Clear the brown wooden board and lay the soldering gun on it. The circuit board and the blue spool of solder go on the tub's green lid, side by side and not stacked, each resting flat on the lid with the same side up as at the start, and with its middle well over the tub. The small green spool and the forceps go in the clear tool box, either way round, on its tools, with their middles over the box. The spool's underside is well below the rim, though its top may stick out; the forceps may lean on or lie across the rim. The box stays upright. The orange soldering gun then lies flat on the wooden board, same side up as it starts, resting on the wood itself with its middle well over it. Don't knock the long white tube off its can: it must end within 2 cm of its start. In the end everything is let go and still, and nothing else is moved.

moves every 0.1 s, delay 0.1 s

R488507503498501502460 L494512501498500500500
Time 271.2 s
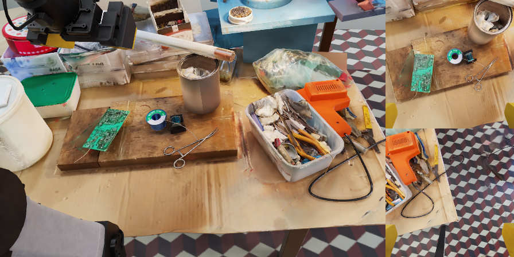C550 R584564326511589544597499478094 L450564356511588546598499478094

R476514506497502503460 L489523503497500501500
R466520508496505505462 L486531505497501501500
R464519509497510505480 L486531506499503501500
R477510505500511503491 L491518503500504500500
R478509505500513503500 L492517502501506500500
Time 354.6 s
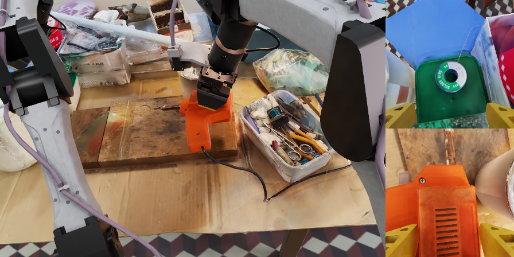C550 R488607366465593509521499598053 L375599406434575506511501599061

R458485504509517501490
R457488506509518501490
R458492512509519502490
R460501519509520502490
R462508521507520501490
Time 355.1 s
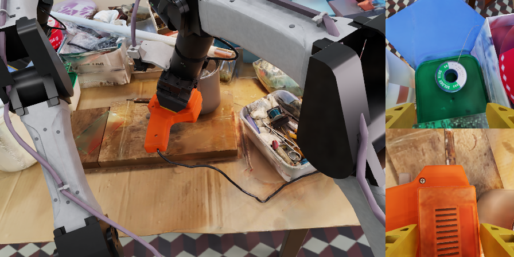C550 R470605366464591522534490594053 L375599406434575506511501599061

R463511521507520502490
R461508522508520503490
R464507518508518504490
R466503515508517507490
R468498510507515508490
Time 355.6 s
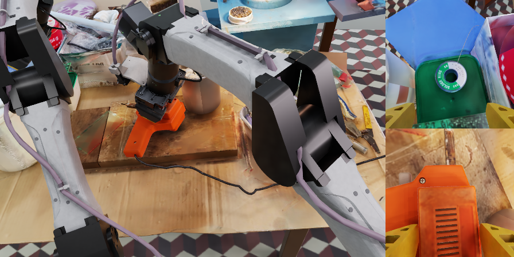C550 R459618372471591530547486587053 L375599406434575506511501599061

R478495508506512505490
R489498511506510503490
R499502513506510501490
R502503514507509500490
R506506511505508498490
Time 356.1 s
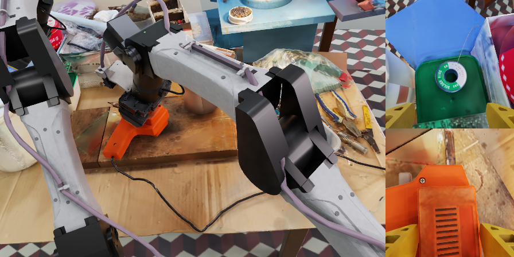C550 R451619372467588533552488585053 L375599406434575506511501599061

R509506509504508497490
R508503509505507497490
R508505509505507498490
R509507509505507497490
R509508509504507497490
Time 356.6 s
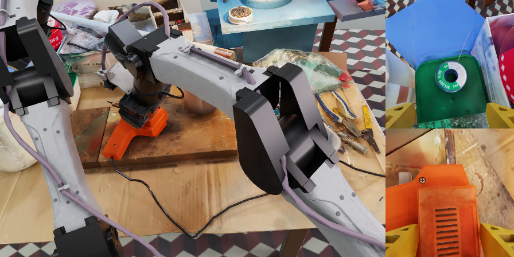C550 R451621373466587534553488584053 L375599406434575506511501599061

R509507507504507497490
R509507507503507496490
R510506506503507496490
R510506506503507496490
R510506506503507496490
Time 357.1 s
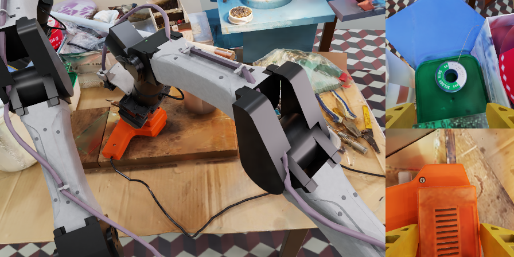C550 R450622374465587535553487584053 L375599406434575506511501599061

R510506506503507496490
R509506505502506496490
R509506504502506496490
R509506504502505496490
R509505504501504496490
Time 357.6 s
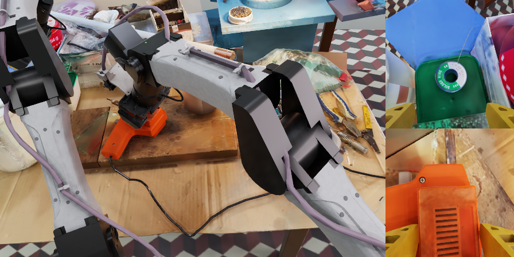C550 R450622374466586538555486582053 L375599406434575506511501599061

R509505504500503496490
R508505504500502497490
R508504504501502497490
R508504504500502497490
R507505504500502497490
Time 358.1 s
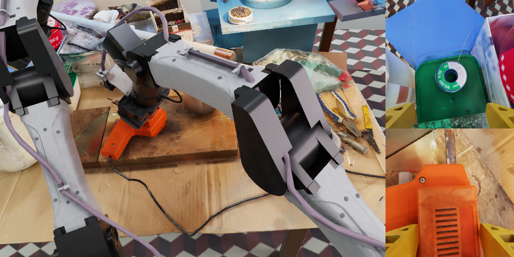C550 R450622374466586538556486582053 L375599406434575506511501599061

R507504504500501497490
R505503505
R504503505
R502504504
R500504503
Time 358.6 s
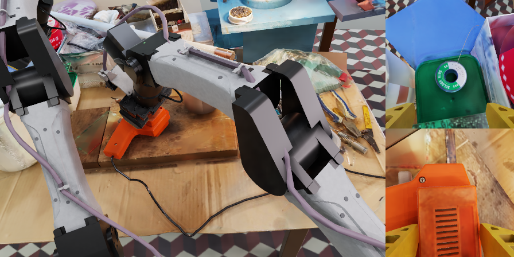C550 R452622374469587539557484580053 L375599406434575506511501599061

R500504503
R500504503
R500504502
R499504502
R499504501
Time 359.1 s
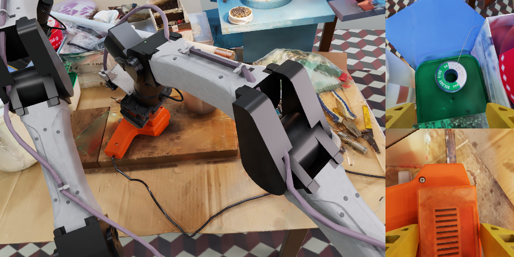C550 R452622374469587538556484581053 L375599406434575506511501599061

R499503501
R499503501
R499503501
R499503500
R499503500
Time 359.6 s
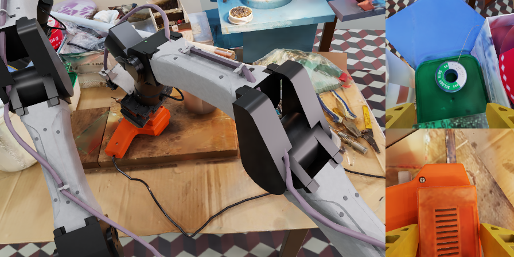C550 R452622374469587538556484581053 L375599406434575506511501599061

R499503500
R499504500
R499503500
R499503500
R499503500
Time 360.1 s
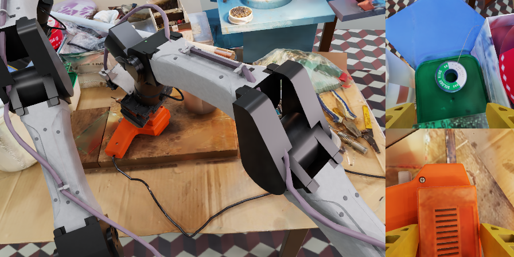C550 R452622374469587538556484581053 L375599406434575506511501599061

R499503500
R499503500
R499503500
R499503500
R499503500
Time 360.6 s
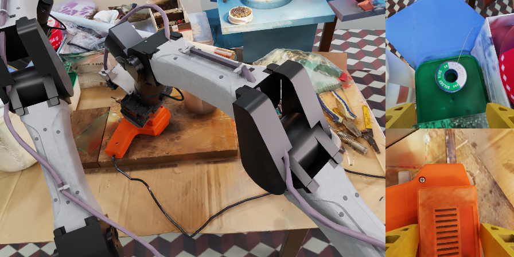C550 R452622375469587538556484581053 L375599406434575506511501599061

R499503500
R499503500
R499503500
R499503500500500500524
R499503500500500500524
R498496498500500501515
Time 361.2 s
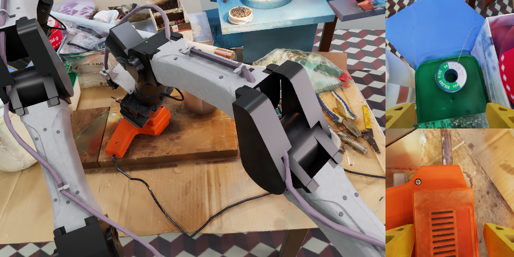C550 R453622377470586541558483580075 L375599406434575506511501599061

R493488493
R493482493
R492477493
R495471487499498502500
R498465483499497502500
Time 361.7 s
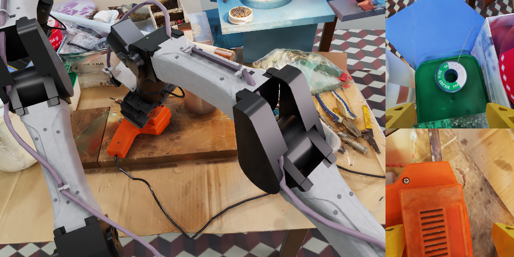C550 R455621377473588539558482579075 L375599406434575506511501599061

R503457476499497503500
R506446471501497505500
R509438464501496507500
R507434462502496509500
R507438459502495509500
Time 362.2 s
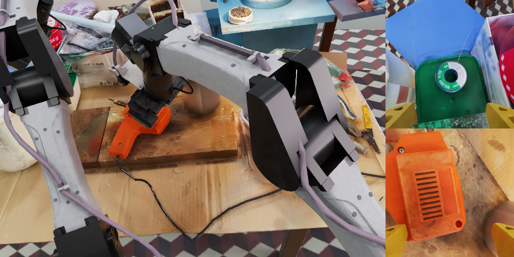C550 R463614371478589539559481578075 L375599406434575506511501599061

R507447457501495508500
R508453455499495507500
R508455455499495506500
R508453456500495507500
R509451456500495508500
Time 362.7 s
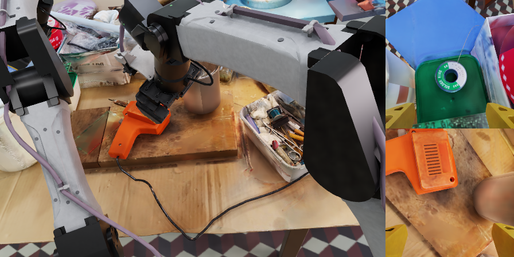C550 R472602362477588541559480578075 L375599406434575506511501599061

R502460463500495508500
R495470471499495507500
R491480475498495506500
R490486476497495506500
R490485477498495506500
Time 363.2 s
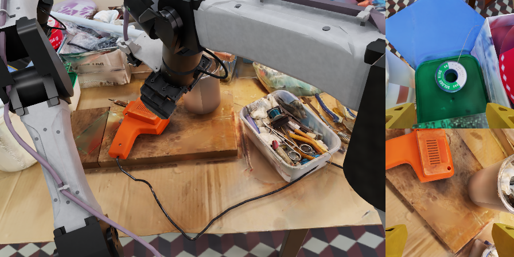C550 R475596359476587543560479577075 L375599406434575506511501599061

R490485477497495506500
R490483481498495506500
R490484485499496506500
R491491489499497504500
R495499493499498502500
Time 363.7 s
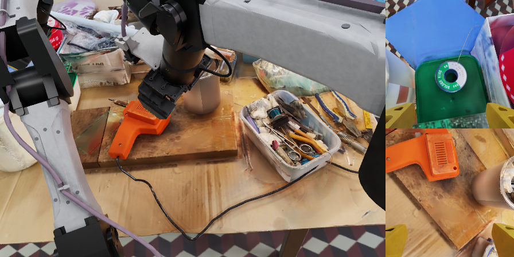C550 R473591355470586541558482579075 L375599406434575506511501599061

R498504497
R500504500
hold
hold
hold
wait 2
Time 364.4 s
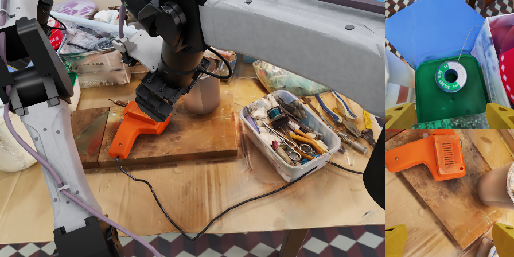C550 R473592354470587540558484580075 L375599406434575506511501599061

hold
hold
hold
hold
hold
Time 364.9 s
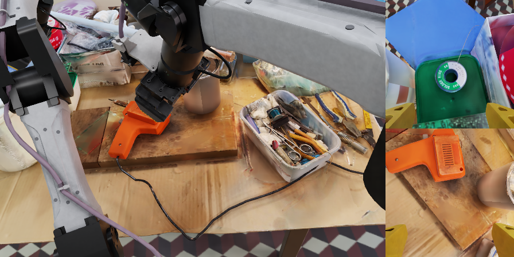C550 R473592354470587540558484580075 L375599406434575506511501599061

hold
hold
hold
hold
hold
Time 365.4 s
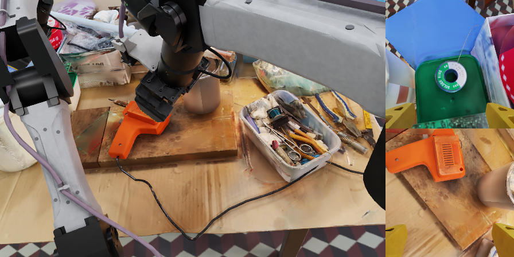C550 R473592354470587540558484580075 L375599406434575506511501599061

hold
hold
hold
hold
hold
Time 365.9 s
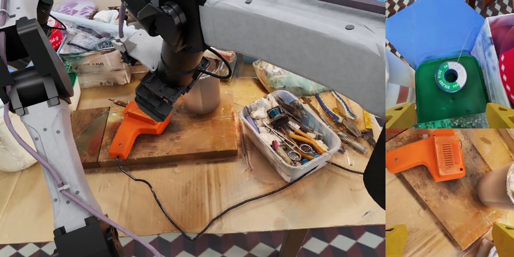C550 R473592354470587540558484580075 L375599406434575506511501599061

done
